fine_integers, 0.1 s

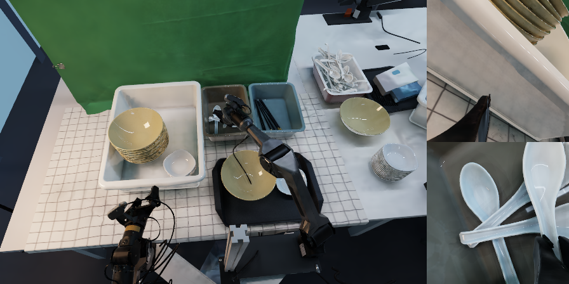R 544 -59 59, 46 2 -89, -43 -87 -24, 13. L 175 275 138, 94 -12 -31, 12 -74 66, 100. Camera -159 42 990, 54 -3 -84, -7 -100 -2
54408,-5890,5933,-28296,7360,-6798,1329,17483,27471,13812,20817,6923,14412,9980

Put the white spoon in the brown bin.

54633,-5903,5350,-28209,7303,-6699,0,17486,27470,13822,20814,6920,14415,9980
